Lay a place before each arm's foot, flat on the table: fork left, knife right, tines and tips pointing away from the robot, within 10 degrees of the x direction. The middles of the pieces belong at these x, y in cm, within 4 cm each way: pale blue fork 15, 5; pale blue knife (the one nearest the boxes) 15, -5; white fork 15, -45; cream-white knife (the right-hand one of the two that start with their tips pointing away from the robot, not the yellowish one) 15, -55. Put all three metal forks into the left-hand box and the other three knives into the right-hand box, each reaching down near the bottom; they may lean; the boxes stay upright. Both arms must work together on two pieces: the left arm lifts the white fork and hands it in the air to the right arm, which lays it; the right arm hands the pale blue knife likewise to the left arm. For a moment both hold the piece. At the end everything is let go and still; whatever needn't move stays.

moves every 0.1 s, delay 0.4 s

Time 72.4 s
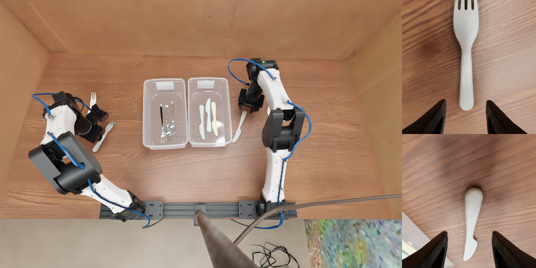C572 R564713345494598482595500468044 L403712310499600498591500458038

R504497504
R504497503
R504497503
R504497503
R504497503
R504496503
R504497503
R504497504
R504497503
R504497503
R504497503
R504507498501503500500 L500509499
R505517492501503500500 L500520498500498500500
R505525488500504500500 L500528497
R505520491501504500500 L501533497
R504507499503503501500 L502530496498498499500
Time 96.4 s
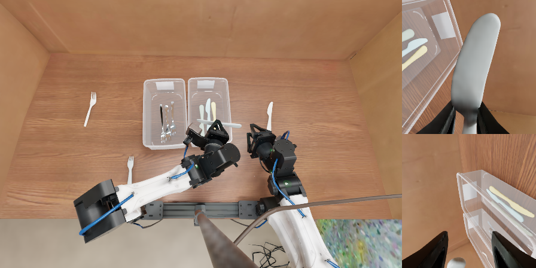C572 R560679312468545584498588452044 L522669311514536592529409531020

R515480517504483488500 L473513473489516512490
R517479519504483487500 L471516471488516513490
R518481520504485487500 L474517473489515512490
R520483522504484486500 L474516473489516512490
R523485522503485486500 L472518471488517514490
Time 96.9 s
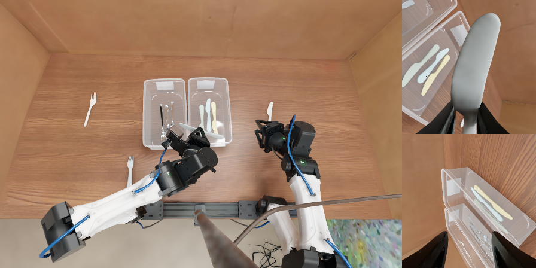C572 R565679315458558570517580443044 L508668303519547586545418535020

R523486522503486487500 L474517473488516513490
R524489523503486486500 L475516472488517512490
R525491523503485485500 L474516472488517512490
R525493523503487486500 L478511473489517510490
R527498522502488485500 L479511473490517510490
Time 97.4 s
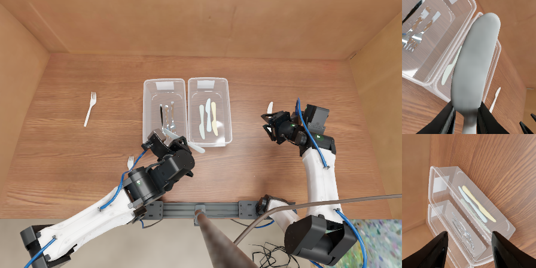C572 R572678320455570555538571441044 L493669294521560577562431537020

R529501522500488484500 L478512473489518510490
R529503521500489484500 L481511475490517508490
R530507521500489484500 L483515475490519508490
R530509519499488483500 L484520475490520509490
R528510518499489484500 L486522476491520508490
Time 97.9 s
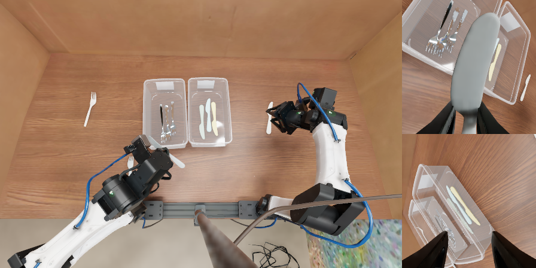C572 R578679326455579542556561445044 L478673285518574565576448538020

R527513517498489484500 L490532477489521509490
R526516516497489484500 L491543477487521511490
R524515515498490485500 L494545479487520510490
R523518513497489484495 L497547482487519510490
R520520512497488484495 L500550484487519510490
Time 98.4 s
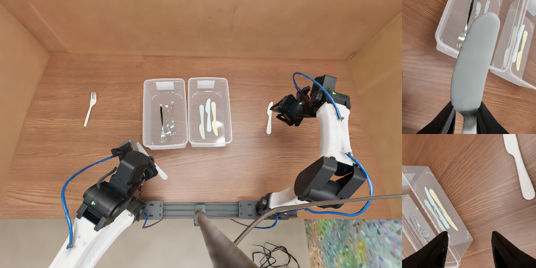C572 R585684330462588529573548451044 L467678279516581557586461532020

R517519512497488485500 L501548486487517509490
R515521510496488485500 L501549488487516510490
R515522511495488484500 L502551490487515510490
R514520510496489485500 L502549489487514510490
R513521509496489485500 L500549488487513510490
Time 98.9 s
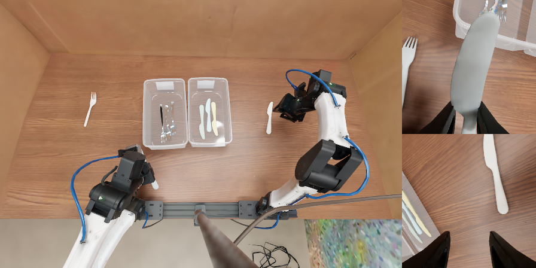C572 R591693333473595517586532460039 L464693275510590543596480519020

R513520508496490485500 L499546488489511509490
R512519509496490486500 L498544486489510509490
R512515510498492488500 L498536486491508507490
R512513510499494490500 L498530487493506505490
R511512510500495491500 L498525487494504503490
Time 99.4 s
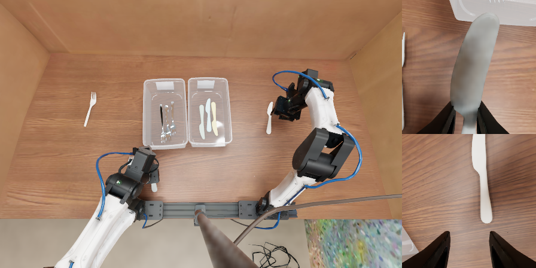C572 R593702334485599505594516471039 L464709276504595532599493507020

R510513511501496492500 L498524486494504502490
R508512510501497493500 L497524484493503502490
R507510508501498494500 L497522483493503502490
R506508506501499495500 L496523481492503502490
R506507505500499496500 L496524481492503502490
